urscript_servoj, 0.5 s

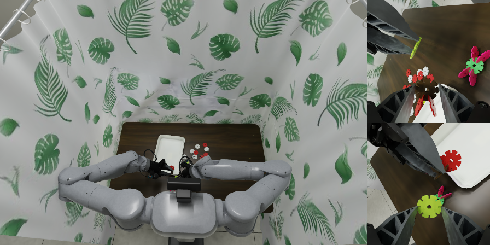R joints -28 -41 -7 -129 111 32 -33, 228 45 141, 3 57 -82, 66 -62 -41, 30. L joints 17 -18 27 -110 24 -33 -6, 274 93 116, 0 -81 -59, -42 53 -74, 31. Camera -122 -12 1320, 52 3 -85, 3 -100 -1
servoj([-0.4962, -0.7074, -0.1255, -2.2443, 1.9385, 0.5624, -0.5757]) # right
rq_move(157) # right
servoj([0.3052, -0.3210, 0.4668, -1.9138, 0.4123, -0.5785, -0.0985]) # left
rq_move(155) # left

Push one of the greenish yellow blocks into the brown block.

servoj([-0.5104, -0.7898, -0.1328, -2.1585, 1.8901, 0.5688, -0.5160]) # right
rq_move(178) # right
rq_move(176) # left
